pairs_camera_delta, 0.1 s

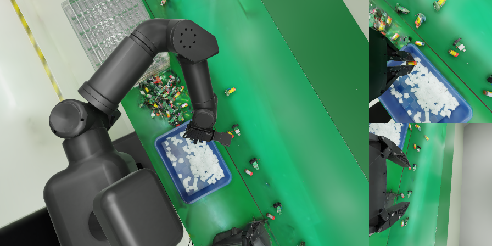R 311 392 785, 64 -45 63, 61 79 -6, 108. L 55 48 1000, 0 8 100, -25 96 -8, 15. Camera 1047, 0 -8 -100

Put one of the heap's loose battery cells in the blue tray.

L: position x=-2 y=+1 z=+18 rotation rx=+0.0 ry=-0.2 rz=-0.2 grip=-15
